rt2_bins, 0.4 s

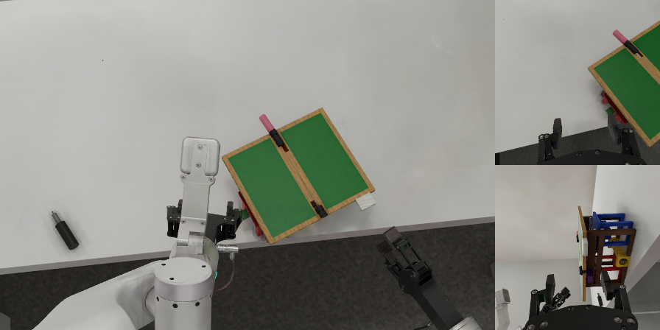R 441 -143 115, 90 45 0, 0 -1 -100, 60. L 512 110 150, 66 -11 -74, -16 -99 0, 59. Camera 193 89 1060, 38 -5 -92, -12 -99 0

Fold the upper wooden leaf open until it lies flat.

1 128 128 128 128 128 128 37 128 128 128 128 128 128 38
